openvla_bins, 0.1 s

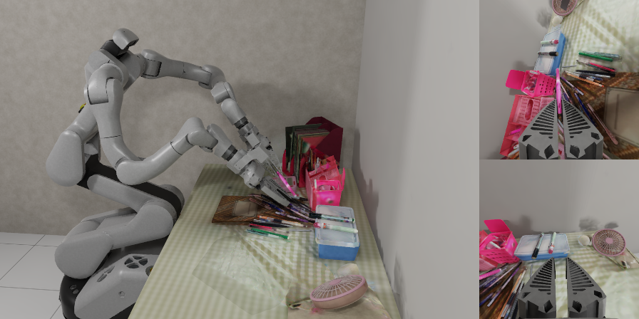R 160 139 1625, 76 64 6, -22 35 -91, 28. L 158 56 1919, 59 81 1, -80 59 7, 10. Camera 880, 0 -94 -34

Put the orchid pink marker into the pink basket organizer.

122 127 126 127 127 126 64 134 117 135 152 151 126 0
